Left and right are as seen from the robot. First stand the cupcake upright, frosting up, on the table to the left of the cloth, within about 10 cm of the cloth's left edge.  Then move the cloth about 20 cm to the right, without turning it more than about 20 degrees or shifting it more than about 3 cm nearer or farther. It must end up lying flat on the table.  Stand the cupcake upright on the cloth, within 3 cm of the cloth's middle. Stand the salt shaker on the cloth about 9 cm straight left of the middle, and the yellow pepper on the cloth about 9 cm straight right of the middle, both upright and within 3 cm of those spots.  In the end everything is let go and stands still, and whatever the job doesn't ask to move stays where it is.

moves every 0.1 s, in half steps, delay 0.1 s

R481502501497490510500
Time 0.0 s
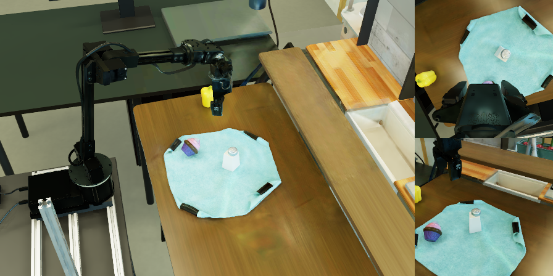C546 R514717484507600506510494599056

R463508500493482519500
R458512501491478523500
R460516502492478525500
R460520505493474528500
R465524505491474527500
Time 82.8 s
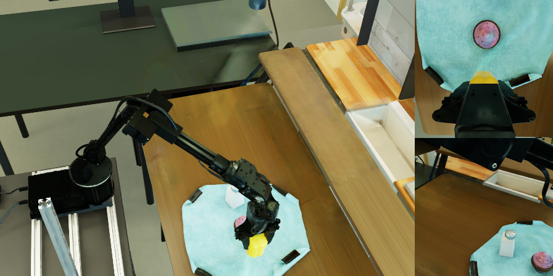C546 R532744401498600500404498474042

R502518485
R503512488
R503510490
R502514492
R501514494
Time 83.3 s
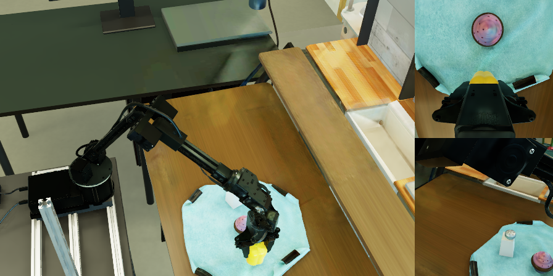C546 R532748400498600500404498474042

R501514494
R501510494
R499510495
R499506495501502498515
R499500495501502498515
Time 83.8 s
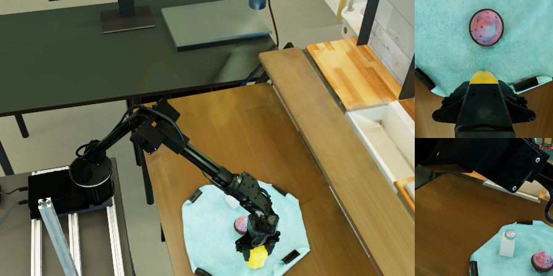C546 R533750399499600499404499474045

R501500494501502498511
R500498493
R499500495
R499500495
R499500495
R499498495
R499500495
R499500495
R500498493
R500498493
R500498496
R499500495
R499500495
R499500495
R499500495
R499500495
R499500495
R500498496
R498500496
R500498496
R499486497
R500474496
R500444496
R500418496
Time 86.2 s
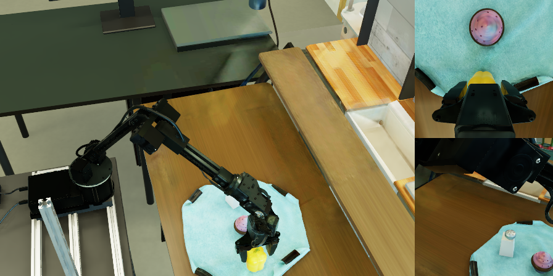C546 R531749400497600500404497474055

R513404494499500495500
R521408496499500495500
R537430500499502495500
R552448507
R536470505
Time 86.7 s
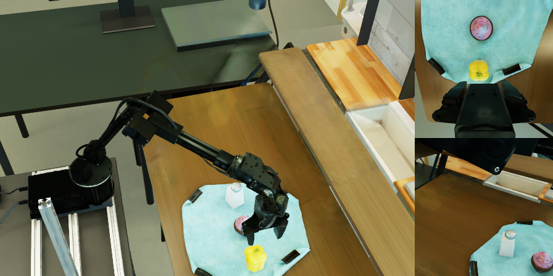C546 R538728397501600499403501476055

R512494503
R501502505
R501498505
R502498504
R502498504
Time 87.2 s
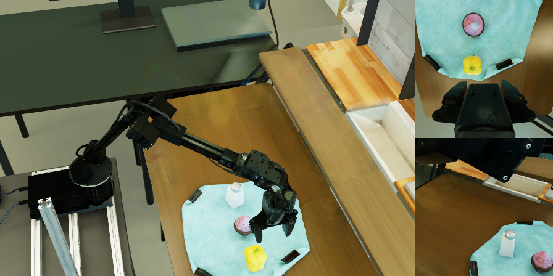C546 R539728398501600499403501476055

R501496505
R501496505
R502496504
R502496504
R501498503
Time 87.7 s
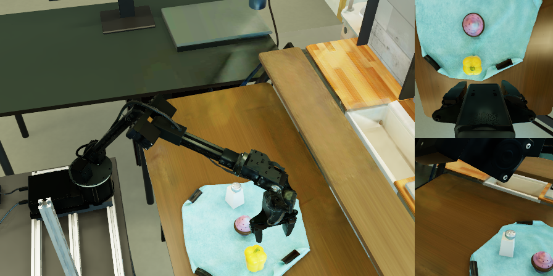C546 R539728398501600499403501476055

R501496503
R502496504
R502496504
R502498504
R501496503
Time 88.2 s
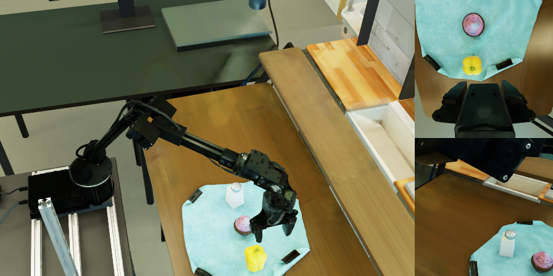C546 R539728398501600499403501476055

R501496503
R502498504
R502496504
R502496504
R502498504
R502498504
R501496505
done
